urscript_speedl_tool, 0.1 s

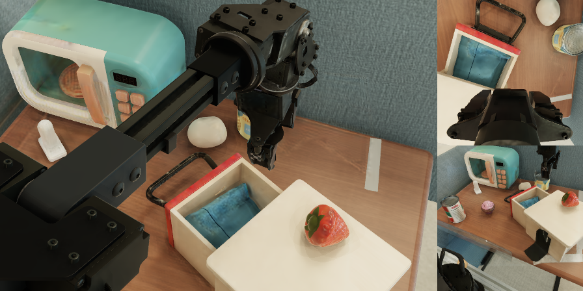R 57 433 368, 3 100 7, 41 -7 91, 48. Camera 596, 0 77 64, 100 0 0

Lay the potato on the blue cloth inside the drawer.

speedl(in_tool([0.104, 0.086, 0.056, 0.07, 0.04, -0.40]), a=5)
rq_move(0)
